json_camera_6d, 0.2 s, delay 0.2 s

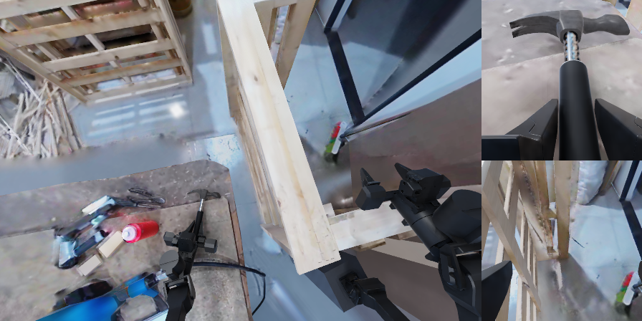R 347 24 517, -13 -68 73, 99 -14 5, 86. L -167 241 795, 14 -69 71, 99 13 -7, 20. Camera 856, 0 -24 -97
{"right": {"position": [0.347, 0.024, 0.517], "rotation": [-0.070, -0.723, -0.687, 0.989, -0.138, 0.045], "gripper": 0.086}, "left": {"position": [-0.167, 0.241, 0.795], "rotation": [0.049, -0.714, -0.698, 0.989, 0.132, -0.066], "gripper": 0.020}}

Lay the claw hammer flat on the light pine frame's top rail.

{"right": {"position": [0.347, 0.024, 0.517], "rotation": [-0.069, -0.723, -0.687, 0.990, -0.136, 0.044], "gripper": 0.086}, "left": {"position": [-0.167, 0.224, 0.753], "rotation": [0.041, -0.681, -0.731, 0.990, 0.127, -0.062], "gripper": 0.000}}
